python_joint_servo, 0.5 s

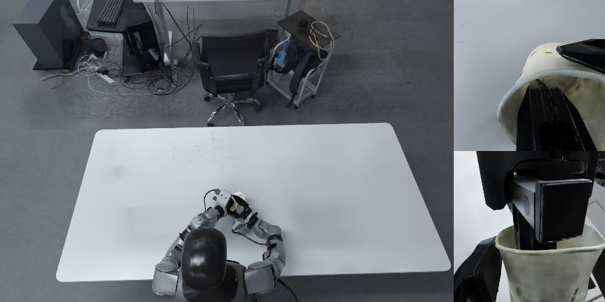R joints -32 -23 18 54 -57 -63 -35, 328 -63 94, 65 74 19, 24 -44 87, 65. L joints -39 9 -30 -2 -34 49 14, 345 -75 76, 67 -58 -47, -60 -79 12, 0. Camera -105 -48 1196, 53 0 -85, -1 -100 -1
right.servo_j([-0.567, -0.410, 0.308, 0.936, -1.002, -1.093, -0.610])
right.gripper.move(0.065)
left.servo_j([-0.676, 0.163, -0.526, -0.043, -0.590, 0.863, 0.243])
left.gripper.move(0.000)

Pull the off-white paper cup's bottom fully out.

right.servo_j([-0.556, -0.413, 0.298, 0.914, -0.986, -1.060, -0.585])
right.gripper.move(0.061)
left.servo_j([-0.543, 0.260, -0.405, -0.456, -0.746, 1.126, 0.355])
